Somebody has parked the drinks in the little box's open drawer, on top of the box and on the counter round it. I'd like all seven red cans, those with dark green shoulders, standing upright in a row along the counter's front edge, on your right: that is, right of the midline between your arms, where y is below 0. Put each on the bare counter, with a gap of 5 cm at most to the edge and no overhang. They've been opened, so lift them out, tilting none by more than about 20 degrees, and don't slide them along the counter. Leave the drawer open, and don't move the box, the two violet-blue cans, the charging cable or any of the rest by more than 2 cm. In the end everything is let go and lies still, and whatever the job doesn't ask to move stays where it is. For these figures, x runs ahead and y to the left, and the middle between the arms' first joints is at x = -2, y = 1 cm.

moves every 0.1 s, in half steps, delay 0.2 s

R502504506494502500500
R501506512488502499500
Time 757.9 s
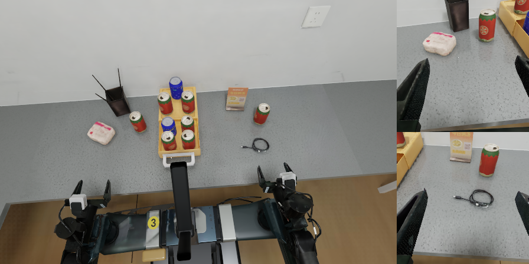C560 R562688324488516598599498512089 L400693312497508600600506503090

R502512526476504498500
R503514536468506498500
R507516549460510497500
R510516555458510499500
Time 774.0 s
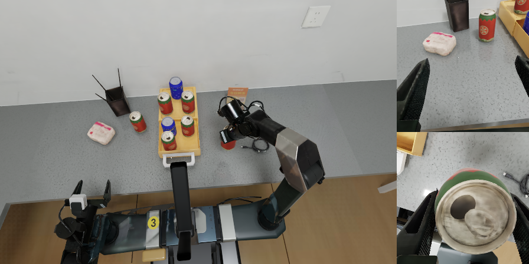C560 R533695357488592538595499531065 L400693312497508600600506503090

R621516467504556500490
R629522469504562498490
R632534471502570498490
R635544470502576498490
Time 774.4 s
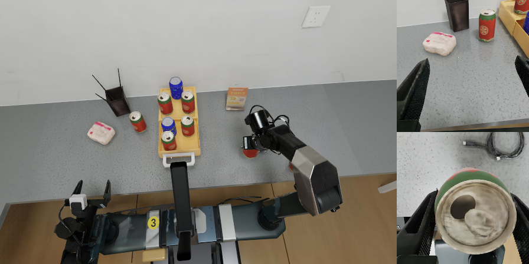C560 R556700350503592540600499496065 L400693312497508600600506503090

R631554467500576498490
R629562465498576498490
R602566473498564500490
R580570480498550502490
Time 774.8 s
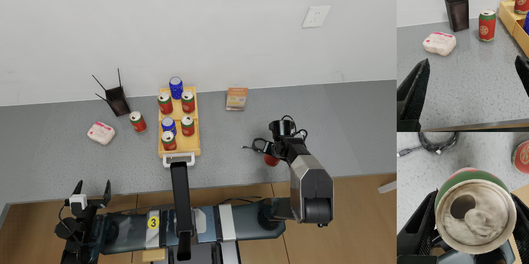C560 R580710344522592533586498449065 L400693312497508600600506503090

R545566489498528500490
R525560494500516500490
R510542501502506500490
R506528504504502498490
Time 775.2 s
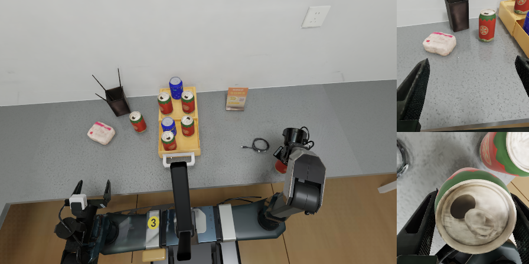C560 R590723342529592528572498431065 L400693312497508600600506503090

R504512506
R502504504
hold
hold
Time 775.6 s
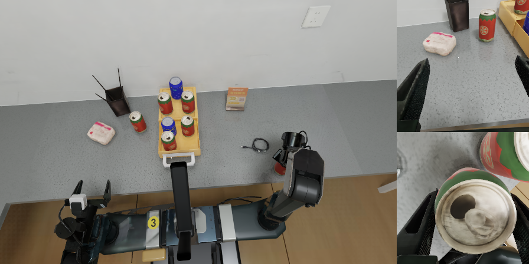C560 R591726342530591529571499430065 L400693312497508600600506503090

R500498504
hold
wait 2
R500498502500500500518
R500496500500500500518
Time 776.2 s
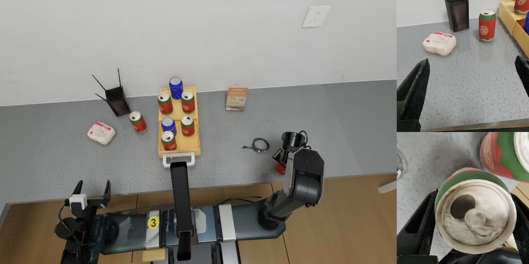C560 R591726343530591529571499430065 L400693312497508600600506503090

R498480502502500498515
R494468500506500498500
R488454497506498498500
R485446489
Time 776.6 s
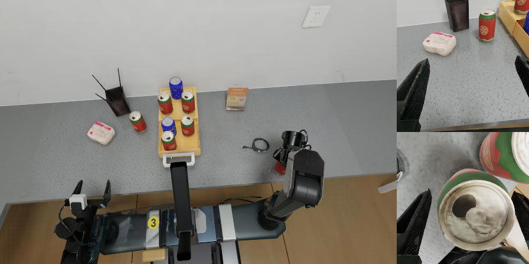C560 R591723343531590530571500430081 L400693312497508600600506503090

R479440488502496500500
R477438488
R468438494502490500500
R460438499502484502500
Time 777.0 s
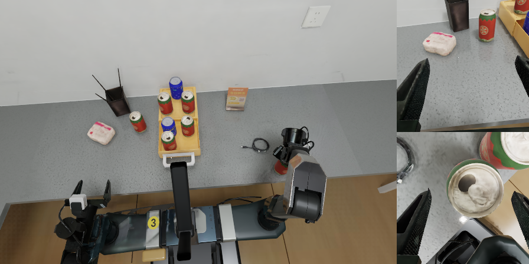C560 R587713341530590531572500430081 L400693312497508600600506503090

R445446508498476502500
R435454513496472502500
R409468532494456502500
R393476544494446502500
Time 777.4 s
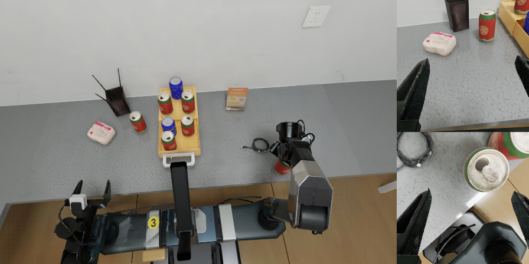C560 R578703342526591533579500439081 L400693312497508600600506503090

R376490555494440500500
R369496561494438498500
R361506560496438498500
R361510558500442498500
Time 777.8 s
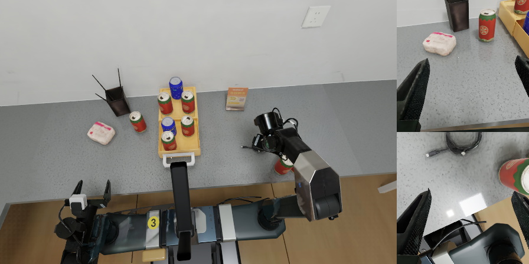C560 R557698352512591540596500471081 L400693312497508600600506503090

R360516550502448498500
R360518546506452496500
R358524544508454497500
R359526542510456499500
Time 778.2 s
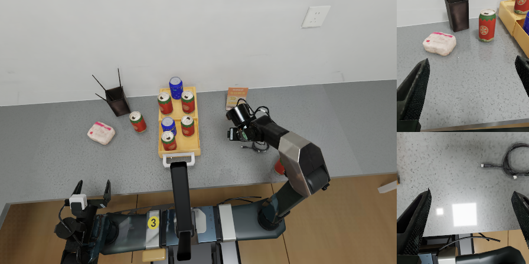C560 R532698364498588547600499506081 L400693312497508600600506503090

R360532544510458501500
R364536544510460501500
R378540547510460503500
R390542550510462505500
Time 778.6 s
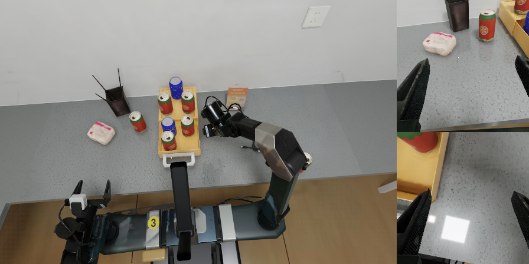C560 R505700374482582554594499534081 L400693312497508600600506503090

R421540544506472504500
R443540536504480502500
R468532528502490500500
R482522521
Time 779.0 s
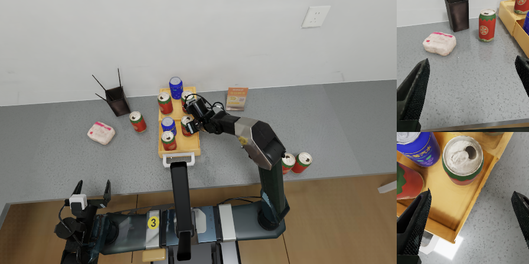C560 R488704382466577554584499554081 L400693312497508600600506503090

R493514512
R500510504
R502508498
R502506498
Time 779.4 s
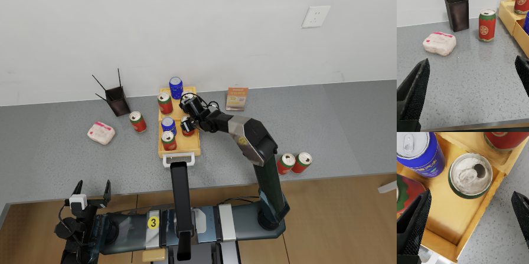C560 R485706385465577554584499555081 L400693312497508600600506503090

R504506498
R504506498
R502506498
hold
hold
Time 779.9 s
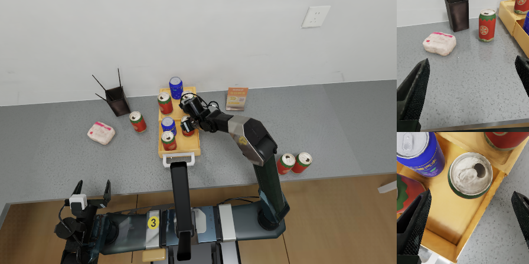C560 R485706385466577554584499555081 L400693312497508600600506503090

hold
hold
R498524506
R495546512498500498500
R490570521
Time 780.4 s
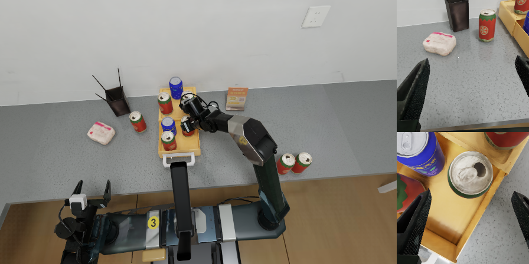C560 R485707386465577554584499555081 L400693312497508600600506503090

R484578529
R484570529
R486558525498500500500
R486534521
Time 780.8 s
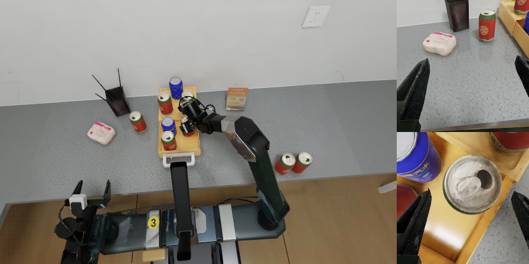C560 R482719390466578553584499555081 L400693312497508600600506503090

R491520517502502502500
R493508510
R498502504
hold
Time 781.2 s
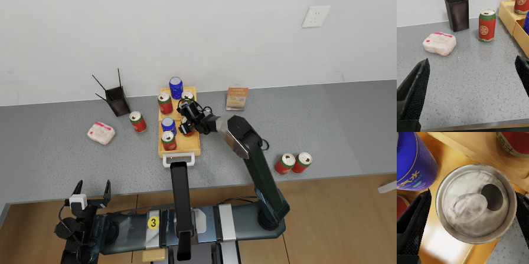C560 R480724393465577553584500555081 L400693312497508600600506503090

hold
hold
R500498502502500500460
R500496502502500500460
R500496500500500500460
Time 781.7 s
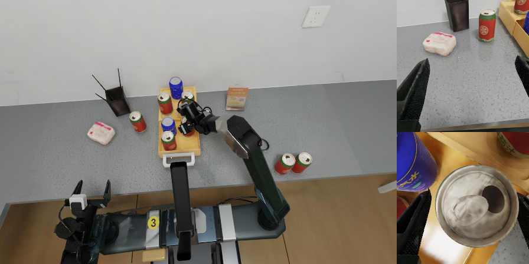C560 R480724393465577553584500555068 L400693312497508600600506503090

R500496500500500500460
R498478502502500502460
R496462504504500502460
R496438504
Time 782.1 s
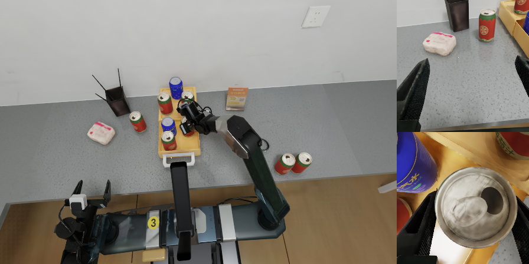C560 R480724393466578553584499555065 L400693312497508600600506503090

R494414506506500504490
R493400508508500507490
R494398506506500506490
R496392502506502506490
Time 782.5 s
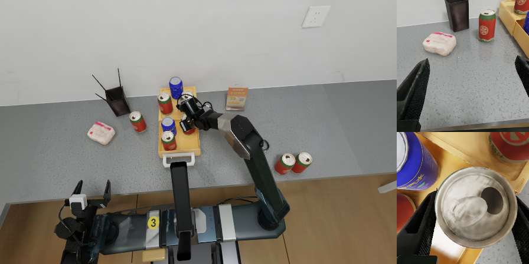C560 R481714393466578552584499555065 L400693312497508600600506503090

R498382502508502507490
R513378491508506507490
R530376480508510505490
R551400466506516504490
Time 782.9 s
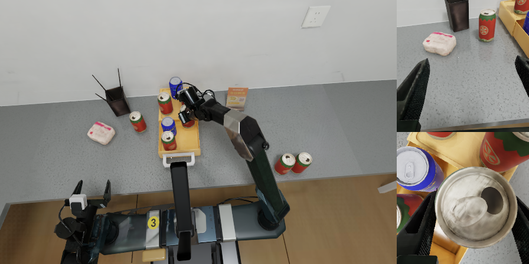C560 R482697392467578553585500553065 L400693312497508600600506503090

R561418458506522506490
R584454444504528504490
R599478437504534502490
R611500430504538502490
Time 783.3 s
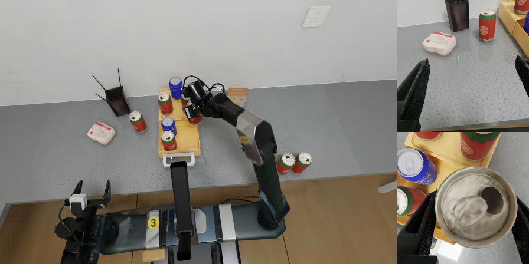C560 R494686386476577559592500538065 L400693312497508600600506503090

R615510428506542504490
R618520426506542502490
R617528428504542502490
R601526439504536502490
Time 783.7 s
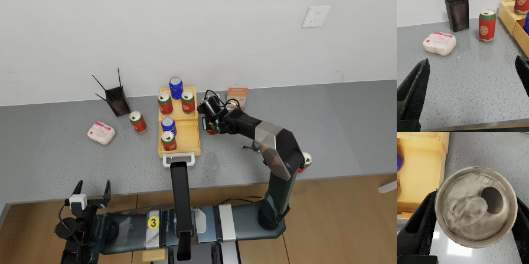C560 R517693373496578563600498509065 L400693312497508600600506503090

R588522452504530502490
R594522453506538502490
R608526448504548502490
R619532440502554500490
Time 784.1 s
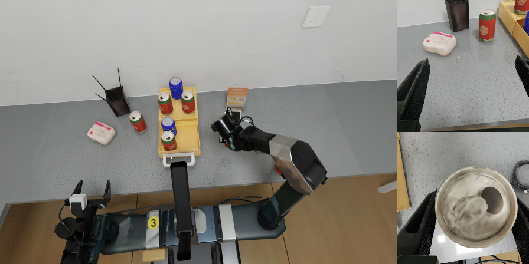C560 R535700362512577562598499482065 L400693312497508600600506503090

R627538439502558498490
R629546435500558496490
R627552433500558496490
R596558447498544496490
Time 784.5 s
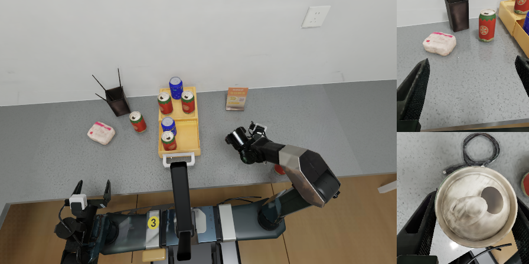C560 R559709350536577552584498446065 L400693312497508600600506503090

R569562459498532498490
R538556479500518500490
R517550489500508500490
R504536500502502500490
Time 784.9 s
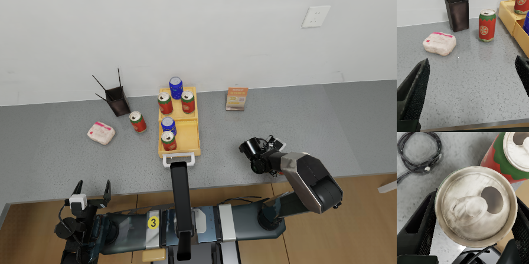C560 R573720341547577543569497428065 L400693312497508600600506503090

R500526502502500500490
R500512502
R502504500
hold
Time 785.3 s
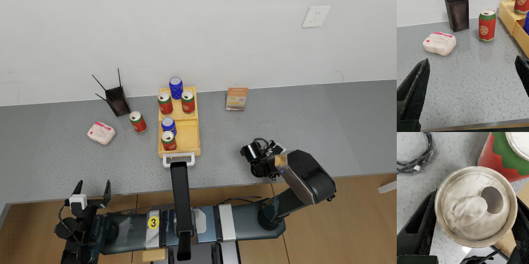C560 R573726341547577543569499427065 L400693312497508600600506503090

hold
hold
hold
R500498502502500500518 L502504506494502500500
R500498500500500500518 L503508510488502499500
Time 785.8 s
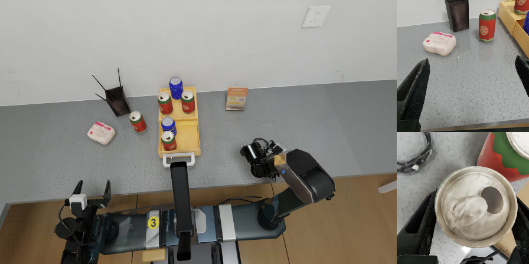C560 R573726342547577543569499427065 L400693312497508600600506503090

R498486502502500500515 L504514522478506498500
R498476506506500502500 L506514530474506498500
R498466506 L513514541472510498500
R498460502 L509510547472508498500
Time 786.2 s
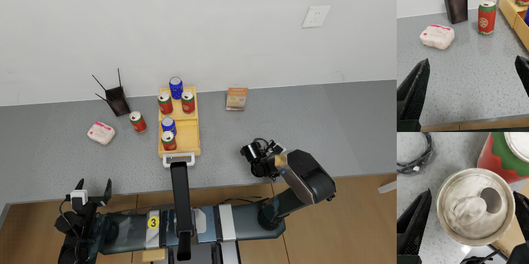C560 R573724342547576544569500427081 L401696316501520598600505498090

R498456502 L508510553472508498500
R498454502 L512510557474508498500
R500450502502500500500 L510512563478504500500
R500448502 L517512567480508501500
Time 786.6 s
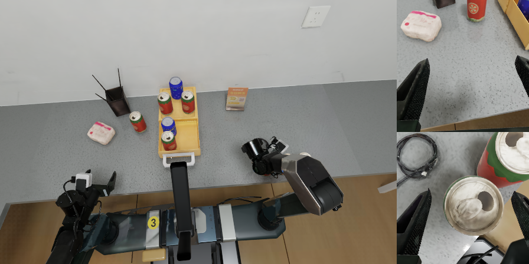C560 R573716342547576544569500427081 L403697325504536593600503494090

R506442504504502502500 L519516574482508499500
R512436505504504502500 L516516577484506499500
R524438508 L520520584484504499500
R531444510500502500500 L522520590486504499500
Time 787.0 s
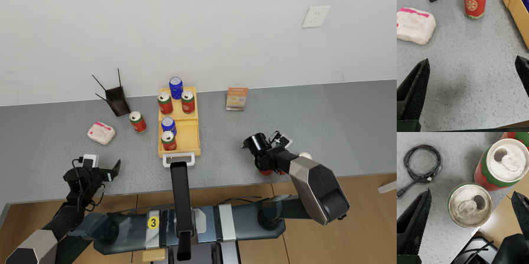C560 R574706343548576544568500427081 L405699339508547588599503489090

R543460511 L523526598490504499500
R549470514500504500500 L523528602492502499500
R559482518500504500500 L524534608492502499500
R566486525500504500500 L524536616
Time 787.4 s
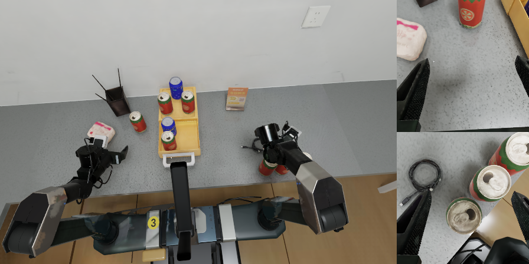C560 R581698345547577543570498428081 L409703358510552585599501487090

R572494527498502502500 L522530614
R574498531498500502500 L522524610502500500500
R578506534498500502500 L518514589
R579508538500498502500 L515510569504500498500
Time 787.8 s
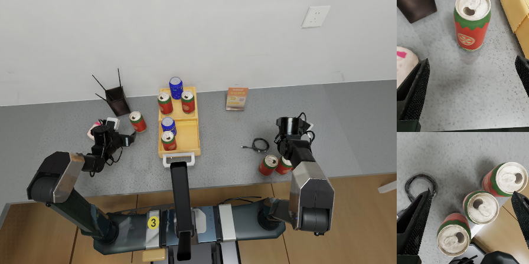C560 R592695352544577546574498432081 L413709380511553584599501486090

R570510533500498502500 L509504547
R558510528498498502500 L508500535504500498500
R536508523498496500500 L505496518
R525504520500494500500 L502498506
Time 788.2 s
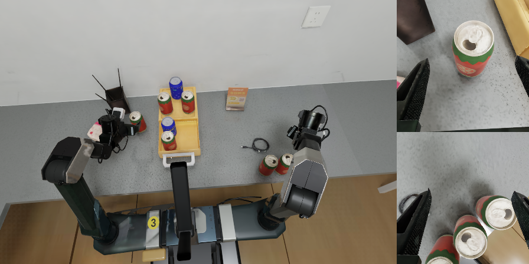C560 R604696359541577549577499436081 L415709390511551585599501486090

R511504511
R506502504
hold
hold
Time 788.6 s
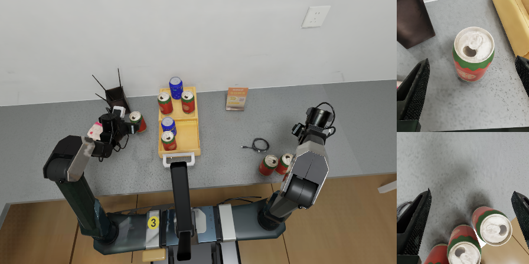C560 R607696361541577550579499438081 L415709391511551586599501487090

R498504500
R498504500
hold
L505528508496500502500
L509554517492500501500
L512572531492500501500
L511570543
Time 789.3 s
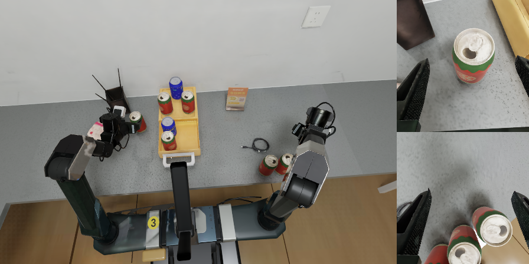C560 R607696361540577550579499438081 L416713393511552585599500486090

L511552543502500500500
L507538537
L504522526504500500500
L502508522
